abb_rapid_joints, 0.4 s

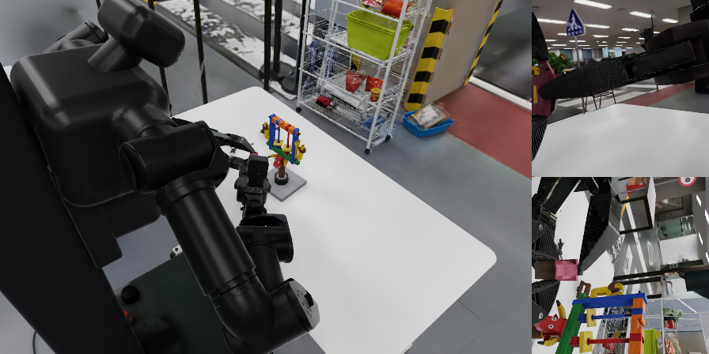R joints 1 -62 51 -130 -38 -8 -7, 325 -6 188, 59 79 -17, 78 -61 -13, 17. L joints -26 67 -83 -134 -57 23 11, 331 4 194, 59 -79 -15, -3 16 -99, 54. Camera -163 -689 924, 45 57 -69, 79 -61 1
T_ROB_R: MoveAbsJ [0.8,-61.7,51.1,-129.6,-37.7,-7.9,-6.8], vmax, fine, tool0;
T_ROB_R: g_MoveTo 17.3;
T_ROB_L: MoveAbsJ [-25.9,67.2,-82.7,-134.4,-57.3,22.6,10.6], vmax, fine, tool0;
T_ROB_L: g_MoveTo 53.8;

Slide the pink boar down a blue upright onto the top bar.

T_ROB_R: g_MoveTo 0.0;
T_ROB_L: g_MoveTo 64.4;
